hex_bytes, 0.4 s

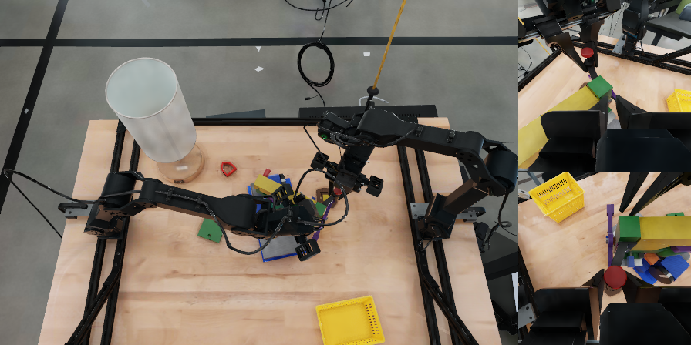R 191 888 327, -24 87 -42, -89 -3 45, 21. L 125 873 254, 71 65 27, 36 -1 -93, 9. Camera 1049, -1 92 40, 100 1 0

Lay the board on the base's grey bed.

80680E7898067FD7E09807858146DC8177E57EF003
